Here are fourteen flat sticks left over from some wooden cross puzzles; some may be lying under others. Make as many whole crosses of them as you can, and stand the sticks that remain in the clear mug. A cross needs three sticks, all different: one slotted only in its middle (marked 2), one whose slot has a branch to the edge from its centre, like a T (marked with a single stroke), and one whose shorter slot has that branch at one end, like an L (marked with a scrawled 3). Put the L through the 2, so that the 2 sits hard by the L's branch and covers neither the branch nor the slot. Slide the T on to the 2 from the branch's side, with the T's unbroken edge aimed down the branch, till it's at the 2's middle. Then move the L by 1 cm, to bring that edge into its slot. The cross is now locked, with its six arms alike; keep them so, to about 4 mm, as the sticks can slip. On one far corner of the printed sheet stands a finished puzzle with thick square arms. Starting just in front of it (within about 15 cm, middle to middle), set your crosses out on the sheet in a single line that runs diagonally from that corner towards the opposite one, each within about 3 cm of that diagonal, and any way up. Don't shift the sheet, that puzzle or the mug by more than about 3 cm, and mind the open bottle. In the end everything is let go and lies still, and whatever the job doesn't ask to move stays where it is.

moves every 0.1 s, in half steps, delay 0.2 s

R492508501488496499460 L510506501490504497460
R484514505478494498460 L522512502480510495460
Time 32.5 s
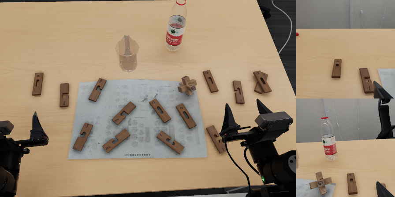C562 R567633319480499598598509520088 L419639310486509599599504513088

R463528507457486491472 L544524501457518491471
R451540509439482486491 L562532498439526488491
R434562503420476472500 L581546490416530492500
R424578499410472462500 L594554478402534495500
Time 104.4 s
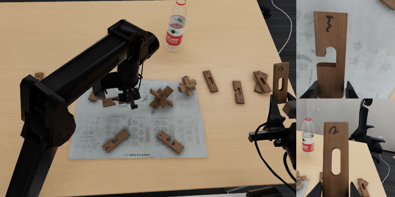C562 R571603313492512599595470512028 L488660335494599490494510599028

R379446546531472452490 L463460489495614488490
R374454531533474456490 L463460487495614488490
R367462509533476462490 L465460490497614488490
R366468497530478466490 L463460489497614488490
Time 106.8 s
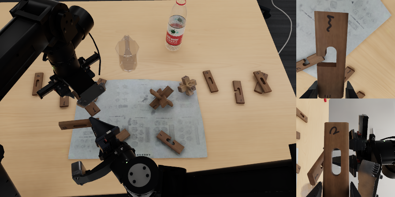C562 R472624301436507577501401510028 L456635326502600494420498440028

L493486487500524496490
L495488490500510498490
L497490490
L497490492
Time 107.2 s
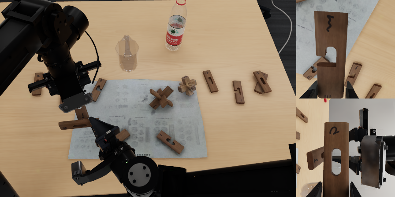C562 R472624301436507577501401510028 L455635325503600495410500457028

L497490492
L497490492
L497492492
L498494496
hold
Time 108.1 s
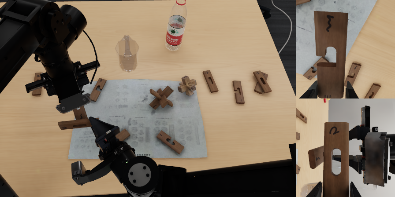C562 R472624301436507577501401510028 L455633324503600495410500457028

R493534508
R493544510498504496490
R493538508498504496490
R496530506
R497520510
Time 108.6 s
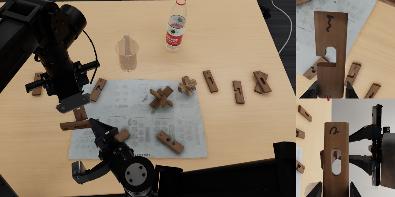C562 R471629302437509577499401511028 L455633324503600495410501457028

R497514510
R495508512
R493506514
R493502510
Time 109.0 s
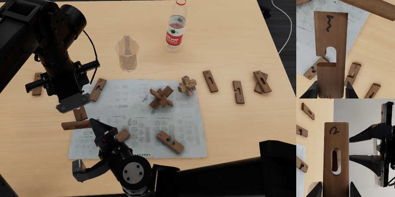C562 R471633304438510578499401511028 L455633324503600495410501457028

R498504506
R500506504
R504508506
R506512506
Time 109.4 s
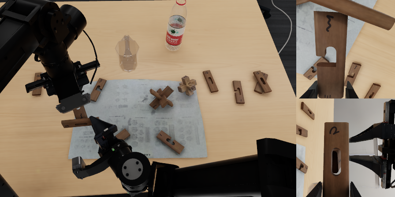C562 R470633305438509578499401511028 L455633324503600495410501457028

R504510504
R502506504
R502506502
R502506502
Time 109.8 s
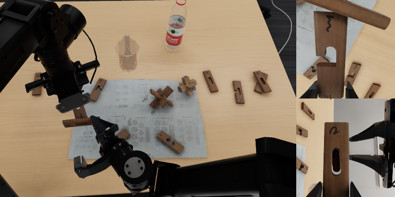C562 R471634306437509577499401511028 L455633324503600495410501457028

R502506502
R502506502
R502504502
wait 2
R500502502504498500490
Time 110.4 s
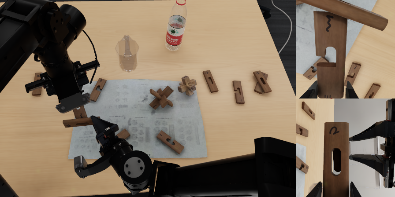C562 R471634306438509578499401511029 L455633324503600495410501457028

R498500504510494503490
R498500506516486501490
R498498506516480501490
R496498506516476501490
R496498506516476501490
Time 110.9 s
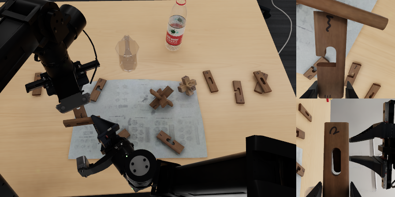C562 R471634307434504575501400506029 L455633324503600495410501457028

R496498506518476501490
R494498506518476501490
R492496505514484501490
R489496507510492501490
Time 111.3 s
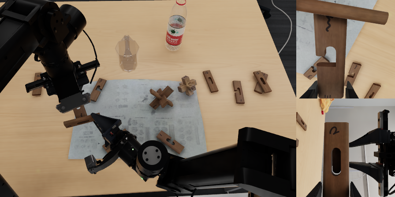C562 R470634309423496563502400496029 L455633324503600495410501457028

R491496507508498501490
R491498509
R491496511
R491496511
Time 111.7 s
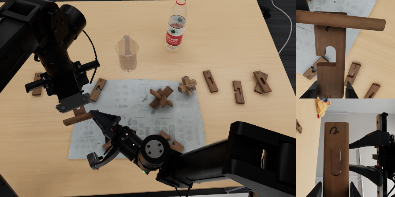C562 R469634311422493562503400492028 L455633324503600495410500457028

R491498511
R489498511
R489498513
R491498513
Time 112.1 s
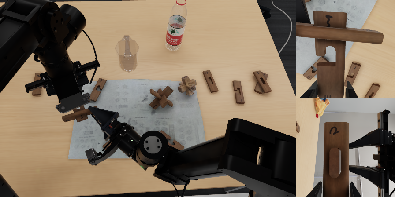C562 R468634314422492562503400491028 L455633324503600495410500457028

R491500507
R494500504
R496500500
R496500498
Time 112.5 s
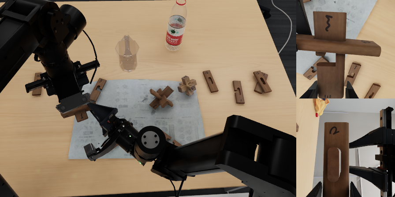C562 R467634316422492562503400491028 L455633324503600495410501457028

R496500498
R496500498
hold
R498500498
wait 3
R498502504508502505490
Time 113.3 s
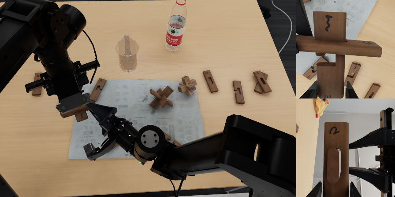C562 R467634316421492561503400491028 L455633324503600495410500457028

R499502510516504507490
R501500510516504507490
R501500514508504503490 L504500496
R499500516 L504500496
R497500518
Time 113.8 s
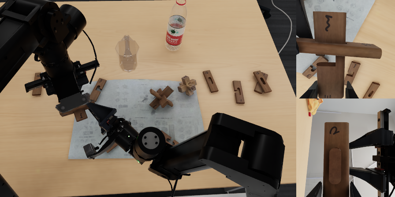C562 R466634317422485561506402483028 L455633324502600495410500457028

R495500516
R495500512
R495500512
R495498514498498498490
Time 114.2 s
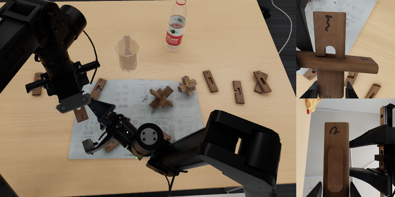C562 R465633320423485562506402483028 L455633324503600494410501457028

R497498510
R500502506
hold
hold
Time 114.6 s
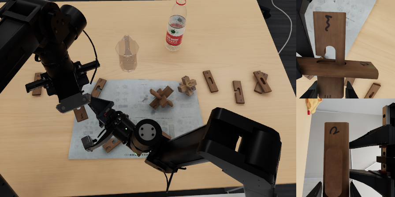C562 R464633321422485561506402483028 L455633324503600495409500457028

hold
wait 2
R502500502498500500518
R502500500498500500518
R508502495498500500516
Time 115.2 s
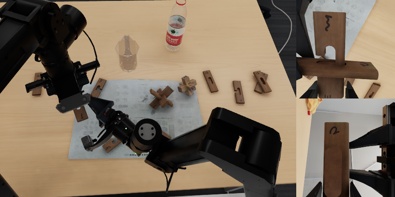C562 R464633321422486561506401484029 L455633324503600495409500457028

R515498487 L496502506
R532500478496498504500 L496502506
R542498471492498503500 L496502506
R558506472472498502500 L496502506
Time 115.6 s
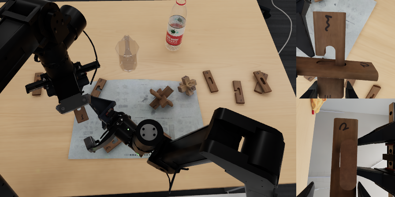C562 R468636320422489561503401486045 L455633323504600494409501458028

R568516477456498499500 L498500504
R571548491432504495500
R568574499414508490500
R564596500401516487500
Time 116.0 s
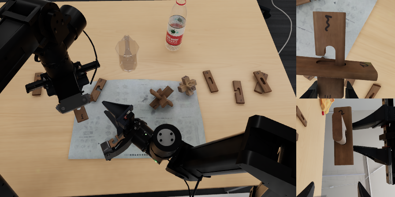C562 R478637317422501562503400505045 L455633323503600494409501458028

R560606498397524485500
R563604492397534483500
R569592487397542483500
R582574472401552481500 L512500503500516498490
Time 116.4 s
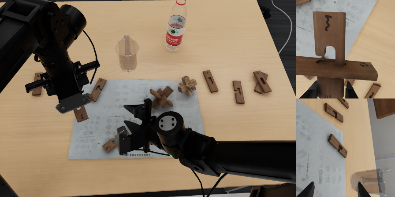C562 R491652318432543559500419559045 L455633324503600495409501458028

R593560460405558479500 L526500506500532496490
R606538445411566476500 L543502509501550492490
R615522436418570472500 L554502508501562490490
R609504431430566473500 L552500504501558490490
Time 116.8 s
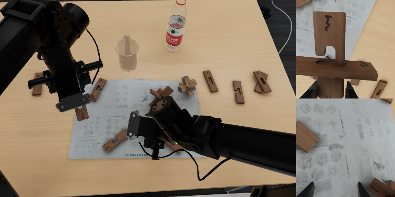C562 R506664314457581541520464591045 L457633325504600495405502468028

R599494431440560474500 L544500501501552492490
R570490445457544479500 L526500498500530496490
R549490459471532484500 L510502497498514498490
R524494476484516493500 L504500496
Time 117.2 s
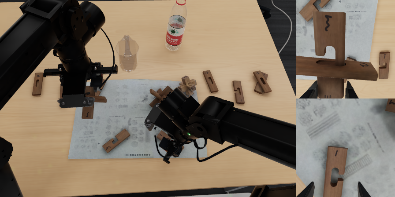C562 R525664304484597517553494585045 L466633327507600495400507500028

R509498487492506497500 L502500496
R500500494 L502500496
L502500496
hold
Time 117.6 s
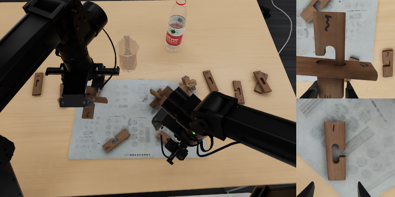C562 R529662300490599510561498579045 L467633327507600495400507504028

R498500496
hold
hold
hold
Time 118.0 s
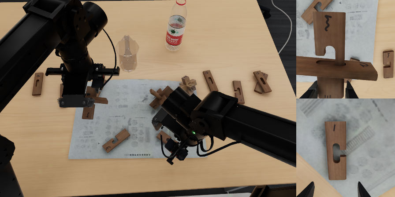C562 R529662300490599509561499579045 L467633326507600494400507504028

hold
R502518496
R507534492
R504530494
R502524496
R502524498502498502500
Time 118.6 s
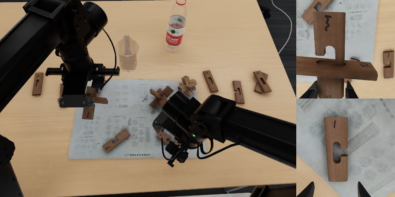C562 R530666298490599508561500579045 L467633326507600494400508504028

R504526496
R502522498
R500514500
R500512500
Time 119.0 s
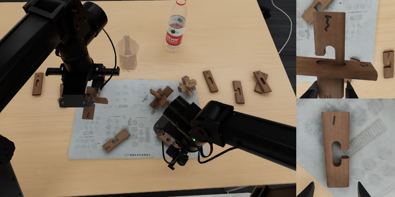C562 R531670298490599508561500579045 L467633326507600494400508504028

R500514502
R500518500
R500520500
R500512500
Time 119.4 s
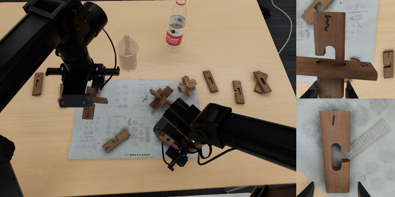C562 R531673298490599508561500579045 L467633326507600494400508504028

R500506502
hold
hold
hold
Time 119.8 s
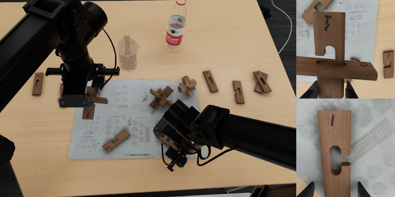C562 R531674298490599509561500579045 L467633326507600494400508504028

R502504500500498500460
R502506500500498500460
R500504500500498500468
R500504500500500500472
R500504500500500498472
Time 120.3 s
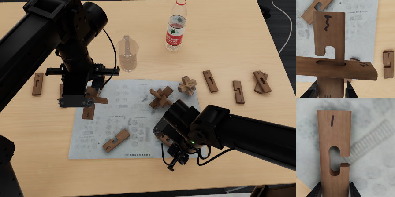C562 R531674298489599509561500580028 L467633326507600494400508504028

R500504498500500498472
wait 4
R500494500
R500484500
R492466503500500504490
R483452507503500512490
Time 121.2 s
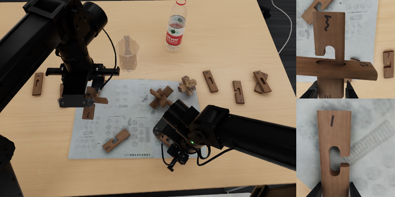C562 R531674298490599509560499580028 L467633326507600494400508504028

R455444517508498531490
R434444527511496545490
R405434543519488566490
R386424552529484578490
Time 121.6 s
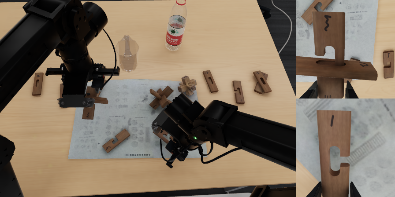C562 R524665300475596511559506580028 L467633326507600494400508504028

R384412550536476585490
R391404547540472585490
R405404537542464583490
R416408526547458579490
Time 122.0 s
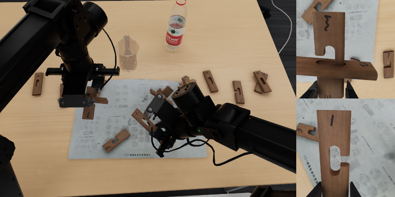C562 R507655308436574520546516587028 L467633326507600494400508504028

R435428510545456567490
R446440496546456559490
R457456491539466545490
R463464487534474534490
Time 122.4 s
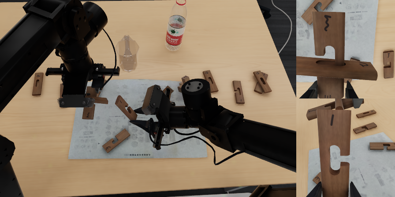C562 R492643312405530512514506599028 L467633326507600494400508504028

R470472492523486522490
R474480494511492511490
R484486499506498506490
R492488501
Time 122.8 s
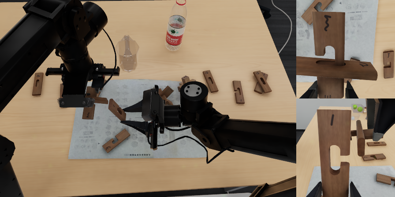C562 R487640310401516504503495600028 L467633326507600494400508504028

R496488504
R498492502
R498492502
R498492502
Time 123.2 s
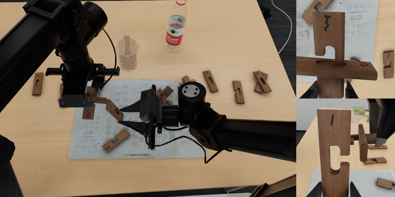C562 R486639310401515503502493600028 L467633326507600494400508504028

R498496502
R500496500
hold
hold
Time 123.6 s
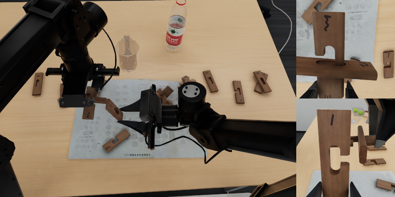C562 R486639310401514504503493600028 L467633326507600494400508504028

hold
R496498522507500492490
R493498540509500485490
R493504544511500481490
R498516528505500484490
R497516516503500490490
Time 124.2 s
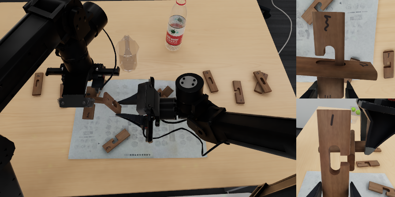C562 R484637316402519505503488599028 L467633326507600494400508504028

R495512512
R489506507
R486506503
R490512501
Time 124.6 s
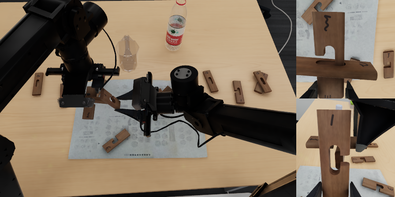C562 R483638319403522506503486599028 L467633326507600494400508504028

R496518502
R498516502
R500516502
R500516502
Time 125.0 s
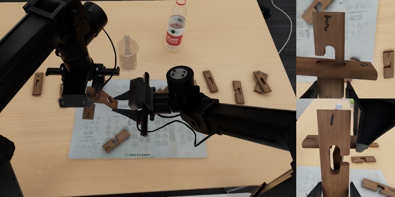C562 R481640319403523505502486599028 L467633326507600494400508504028

R502512500
R502508500
R502506500
R502506500
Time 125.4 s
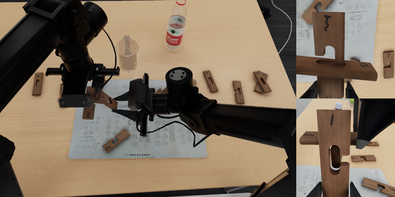C562 R481641319403523506502486599028 L467633326507600494400508504028

R502506500
R502506500
R502504500
hold
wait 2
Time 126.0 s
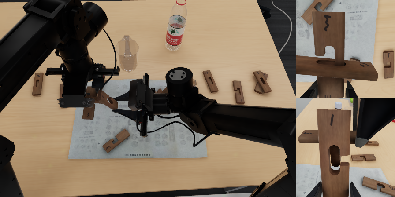C562 R481642319403523506502486599028 L467633326507600494400508504028

hold
R500502502500500504490
R498502506502502506490
R494502506501500514490
R492504505501500518490
R492502503498500522490
R494500504498500522490
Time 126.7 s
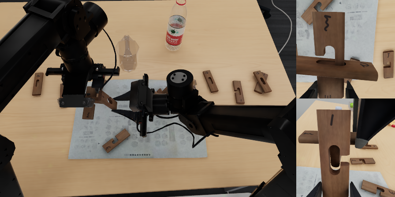C562 R480642320401515505502484599028 L467633326507600494400507504028

R492500503498498522490
R492500503498498524490
R490498503497500516490
R488496503498502506490
